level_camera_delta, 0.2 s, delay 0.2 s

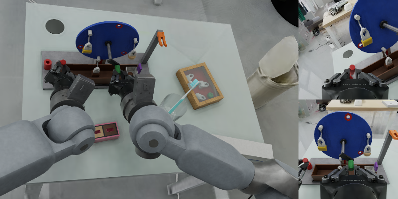R 142 740 453, -14 59 79, 98 0 17, 14. L -12 772 468, -12 52 84, 91 39 -11, 15. Camera 880, 28 86 44, 95 -31 0

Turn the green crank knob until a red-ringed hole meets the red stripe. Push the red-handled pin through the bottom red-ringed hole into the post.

R486509497500500500486 L543496464523535539485
